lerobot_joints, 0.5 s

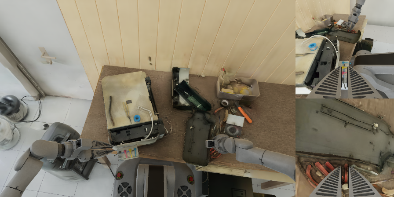R joints 45 -70 -156 -121 20 -35 17, 469 -339 26, 34 2 -94, 94 5 34, 15. L joints 141 69 -59 -119 -42 8 -62, 337 243 229, 25 -74 -62, -96 -28 -4, 14. Camera 40 49 1277, 50 2 -87, 6 -100 1
{"right_j1.pos": 44.5, "right_j2.pos": -70.2, "right_j3.pos": -156.5, "right_j4.pos": -120.8, "right_j5.pos": 20.2, "right_j6.pos": -35.0, "right_j7.pos": 16.9, "right_grip.pos": 13, "left_j1.pos": 140.9, "left_j2.pos": 69.1, "left_j3.pos": -58.9, "left_j4.pos": -119.1, "left_j5.pos": -42.5, "left_j6.pos": 8.3, "left_j7.pos": -62.2, "left_grip.pos": 11}

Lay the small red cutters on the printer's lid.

{"right_j1.pos": 44.7, "right_j2.pos": -70.0, "right_j3.pos": -156.1, "right_j4.pos": -121.2, "right_j5.pos": 20.5, "right_j6.pos": -35.6, "right_j7.pos": 16.7, "right_grip.pos": 0, "left_j1.pos": 140.9, "left_j2.pos": 69.1, "left_j3.pos": -58.9, "left_j4.pos": -119.1, "left_j5.pos": -42.5, "left_j6.pos": 8.3, "left_j7.pos": -62.2, "left_grip.pos": 12}
